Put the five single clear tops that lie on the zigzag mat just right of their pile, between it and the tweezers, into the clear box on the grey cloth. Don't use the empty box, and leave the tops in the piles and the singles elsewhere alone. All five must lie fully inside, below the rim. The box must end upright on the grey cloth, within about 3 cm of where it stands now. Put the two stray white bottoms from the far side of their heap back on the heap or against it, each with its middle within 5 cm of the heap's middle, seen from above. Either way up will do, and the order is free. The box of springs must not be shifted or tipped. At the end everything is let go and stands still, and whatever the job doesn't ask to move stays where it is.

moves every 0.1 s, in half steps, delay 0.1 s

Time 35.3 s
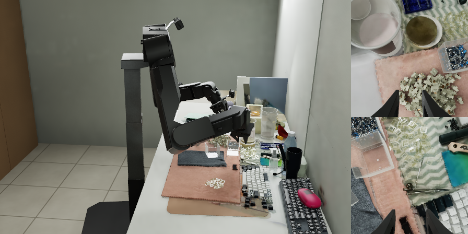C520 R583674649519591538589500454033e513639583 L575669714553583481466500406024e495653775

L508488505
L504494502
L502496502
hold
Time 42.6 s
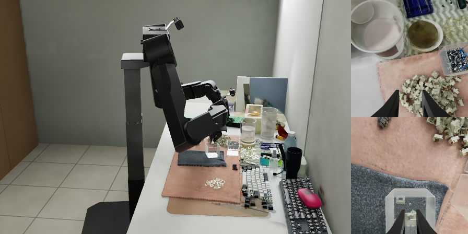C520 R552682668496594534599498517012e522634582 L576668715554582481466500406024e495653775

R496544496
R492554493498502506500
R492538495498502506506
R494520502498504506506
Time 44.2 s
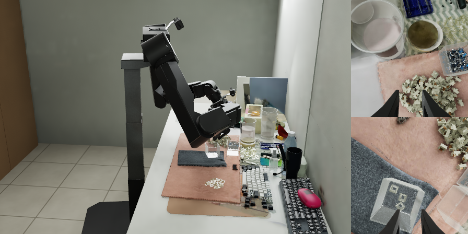C520 R560678664479592532583500555022e539626586 L576668715554582480466500406024e495653775

R605506484500452502500e612428552
R607498484502454502500
R602498475500446498500e649314553
R600512471498442498500e635322578
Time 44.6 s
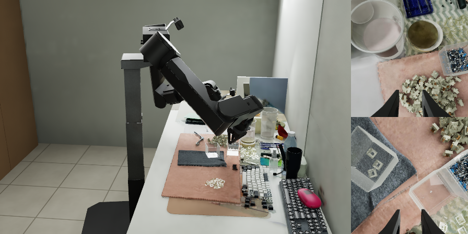C520 R577681665470590530565496576022e558613595 L576668715554582480466500406024e495653775

R577534466492458501500e592386581
R562556474488480499500e552456578
R531556492488496497500
R500548506
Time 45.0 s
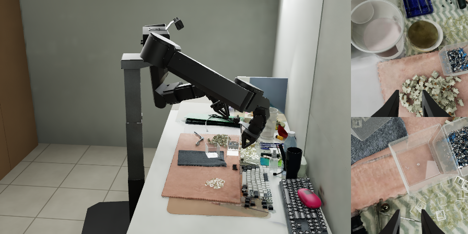C520 R588687662466591522550498587022e571598606 L576668715554582481466500406024e495653775

R487540509
R483536509
R492520503
R498508500
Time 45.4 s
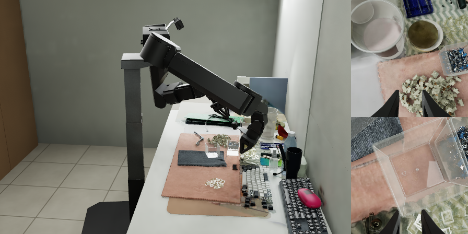C520 R585695665464591521550500587022e571602610 L576668715554582481466500406024e495653775

R504500498
R504498498
R504500498
hold
hold
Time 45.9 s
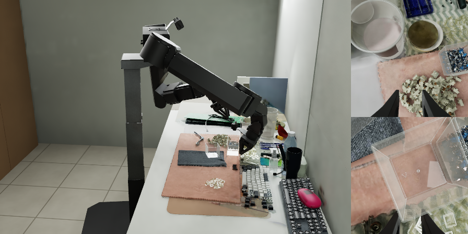C520 R586695664465591521550500587022e571603610 L576668715554582481466500406024e495653775

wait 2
R498502500
R494506498
R492510497
R488514497
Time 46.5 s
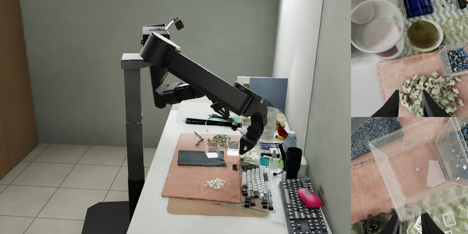C520 R586696665465591521550499587022e571603610 L576668715554582481466500406024e495653775

R492510497
R494504498
hold
hold
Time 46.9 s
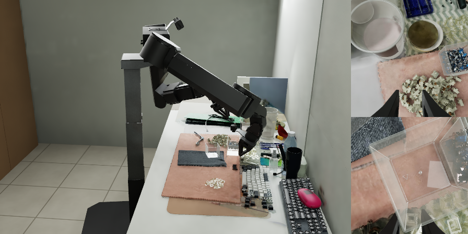C520 R585697664465591521550500587022e570604610 L576668715554582481466500406024e495653775

hold
R496506498
R496510498
R494510498
R496506498
hold
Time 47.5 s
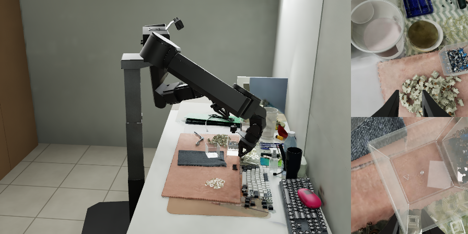C520 R585698664465591521550499587022e570605610 L576668715554582481466500406024e495653775

hold
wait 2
R498500500500500500487
R498500500500500500487
R498498500500500502492
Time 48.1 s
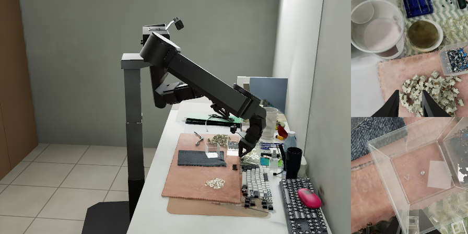C520 R584698664465591521550500587015e570605610 L576668715554582481466500406024e495653775

hold
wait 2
R504490500
R508484501
R521468494
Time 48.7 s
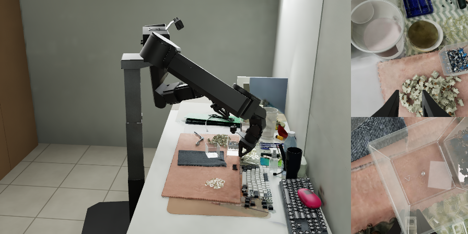C520 R584698664464591520550500587012e570604610 L576668715554582481466500406024e495653775

R529458488
R536434477497514492500
R530416470493526487500
R496408478495540488500
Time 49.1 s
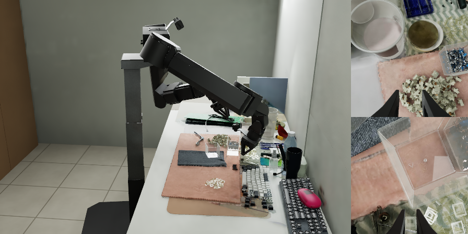C520 R587693660467593517555505583012e570603608 L575668715554582481466500406024e495653775

R473414488489550485500
R421446516495552488500
R398468516489558485500e436516417
R384472495475562484500e446490418
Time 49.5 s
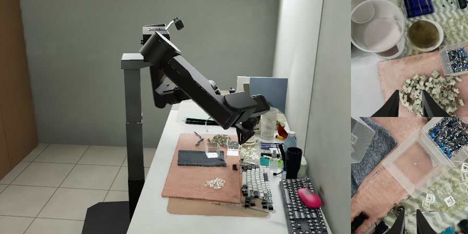C520 R581681664486597520586502551012e557613593 L575668715554582481466500406024e495653775

R358480489475546490500
R362488525488536493500
R373492538494530494500
R414496524498516496500e482518497
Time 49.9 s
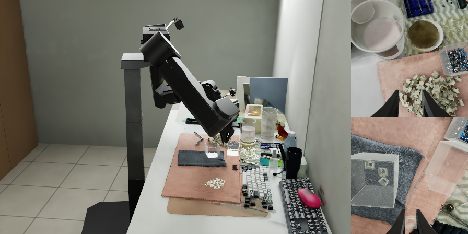C520 R562681661498600504598501519012e548616584 L575668715554582481466500406024e495653775

R440502520e502496500
R480496504
R506484502
R512480503504498494500
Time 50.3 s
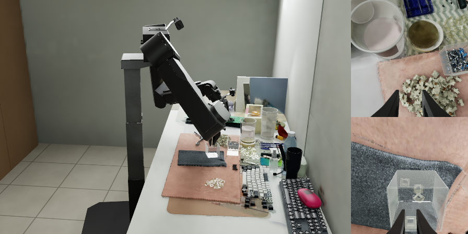C520 R550684663496600503599503516012e546619585 L576668715554582481466500406024e495653775

R512480503504500494500
R508486501
R504492496
R504494496
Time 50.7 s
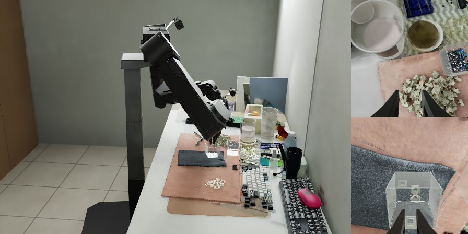C520 R551683664498600505599501517012e546619585 L576668715554582481466500406024e495653775

R504494498
R502496500
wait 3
R500516500
R502534500
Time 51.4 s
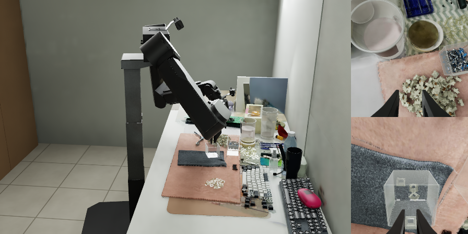C520 R552682664500600506599499516012e546618584 L576668715554582481466500406024e495653775

R498546496
R500552494496502504500e509504515
R488542495495500508506e509502513
R490526497494498506506
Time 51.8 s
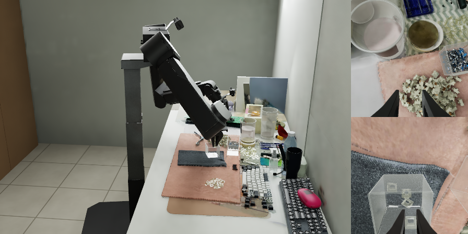C520 R551689663499600506599500516013e546619585 L576668715554582481466500406024e495653775

R504508504498500500505
R504506506
R502506504
R500506504
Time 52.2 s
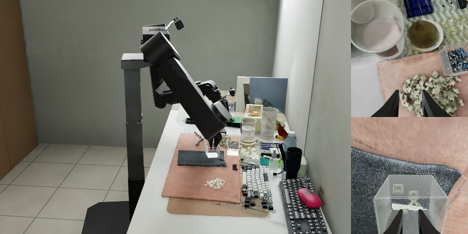C520 R552689663499600505599500517016e547619585 L576668715554582481466500406024e495653775

R504488504
R508472503
R510446503498492500507
R514426503496484496507
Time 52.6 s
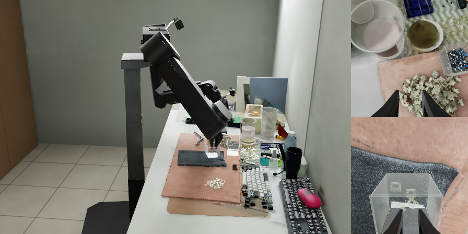C520 R553686662498600502598502517019e550616586 L576668715554582481466500406024e495653775

R550440506495472492505e557434516
R582468502491466491500e570428533
R611494492483466489500
R613510488482472493500
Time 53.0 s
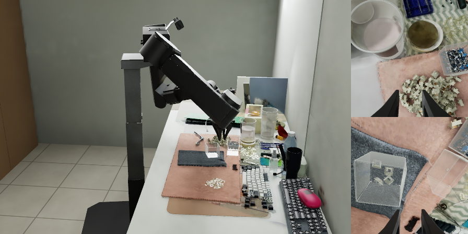C520 R564677663504600498593497537022e558607590 L576668715554582481466500406024e495653775

R611514484483472491500
R619510485483472489500
R615516484483474491500e542466559
R611526486484476493500
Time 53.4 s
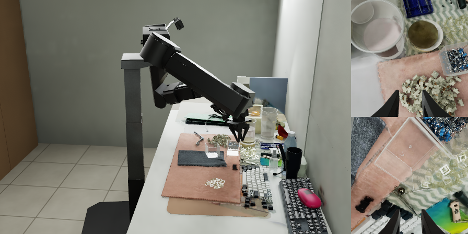C520 R589680662513599490579496561023e568600601 L576668715554582481466500406024e495653775

R590542483488490497500
R570554481494502500500
R540558479
R517556481496506502500
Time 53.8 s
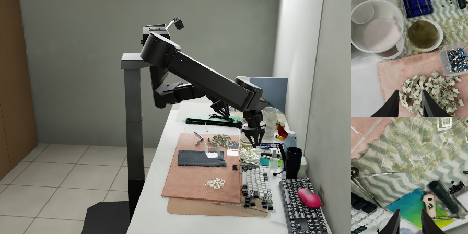C520 R604687660516598488575496566023e572599610 L576668715554582481466500406024e495653775

R503550488
R488550493
R484536495
R484522495
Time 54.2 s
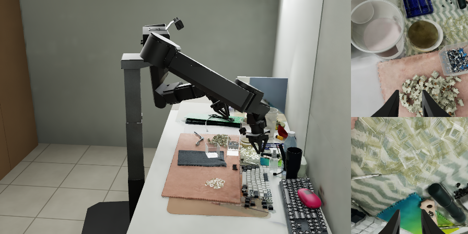C520 R606693659517598486576496565023e573600613 L576668715554582481466500406024e495653775

R486514495
R486514497
R486514497
R486514497
R488512497
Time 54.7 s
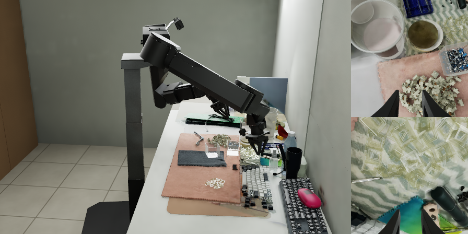C520 R606694658516598486576497565023e572601613 L576668715554582481466500406024e495653775

R494504500
hold
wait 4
R500506500
R500512498
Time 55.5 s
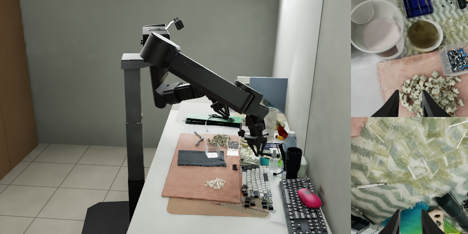C520 R605695658515598486576497565023e572602613 L576668715554582481466500406024e495653775

R498518496
R496518494
R498510496
R500504496
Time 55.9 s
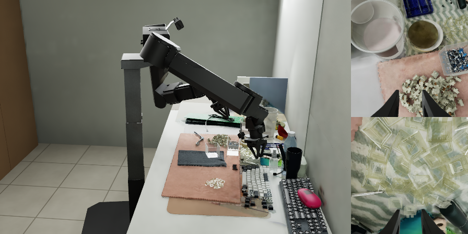C520 R605698658515598486576497565023e572603614 L576668715554582481466500406024e495653775

hold
hold
hold
hold
R500498500500498500487
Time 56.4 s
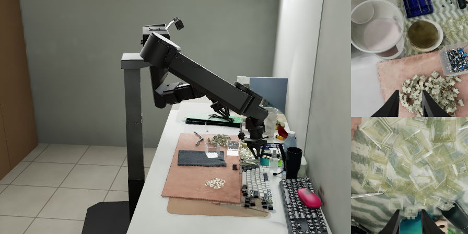C520 R605698658515598486576497565023e572603614 L576668715554582481466500406024e495653775

R500498500500498500487
R498498500500500500492
hold
hold
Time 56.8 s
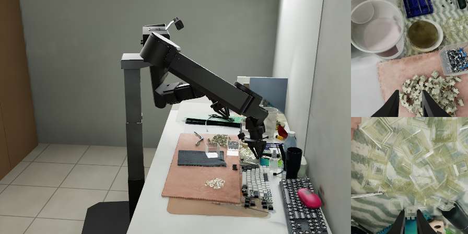C520 R605699658515598486576497565012e572603614 L576668715554582481466500406024e495653775

hold
R502490500
R504484500
R504468502
R502454504
R491434507510506501500
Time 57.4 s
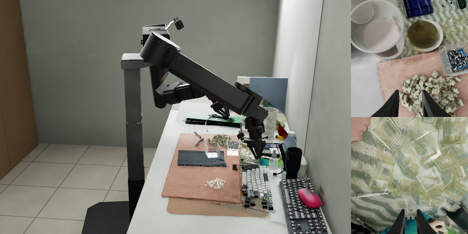C520 R603698658514598484576500565012e572603613 L576668715554582481466500406024e495653775

R490414501516512503500
R468408494524520506500
R446410500531528508500
R419438510531526510500
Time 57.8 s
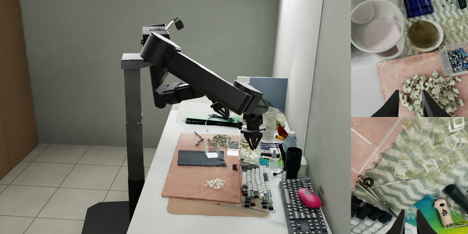C520 R596683659506600497586497551012e568601601 L576668715554582481466500406024e495653775

R398466516527522510500
R374490527529520514500e435544433
R372492524529520516500e429546432
R382486521531524514500
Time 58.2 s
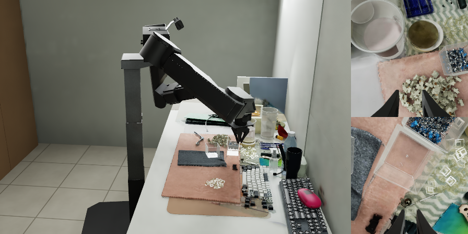C520 R579680662500599512593496536012e559604589 L576668715554582481466500406024e495653775

R390480522529524512500
R396486518525520512500
R408494517521514510500
R439502509514508505500
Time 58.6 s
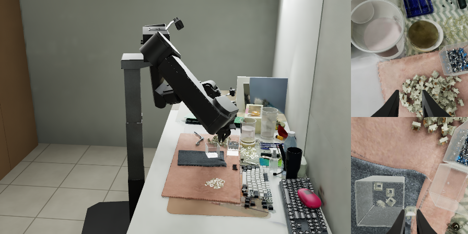C520 R557681666494595531599501517012e546611579 L576668715554582481466500406024e495653775

R462506501
R488500499
R496494498
R500490498
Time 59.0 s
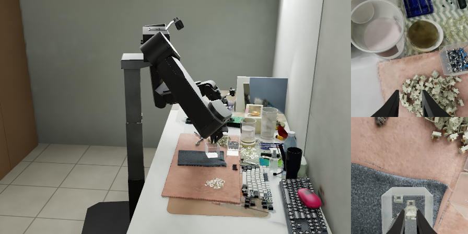C520 R552683667493594533599501516012e543614578 L576668715554582481466500406024e495653775

R500490498
R500490498
R500490498
R500492496
R502494496
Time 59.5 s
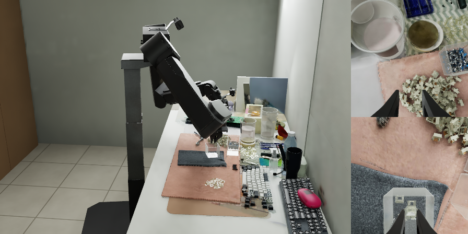C520 R552682667494594534599501516012e543614578 L576668715554582481466500406024e495653775

R502496498
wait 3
R498516500
R498534500
R492546499
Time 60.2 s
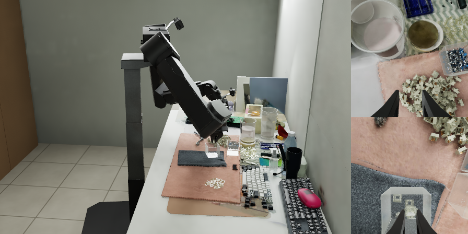C520 R552683667495593535599499517012e542614577 L576668715554582481466500406024e495653775

R496550496
R496534502498500502506
R496518504498500502506
R498510506498500502505
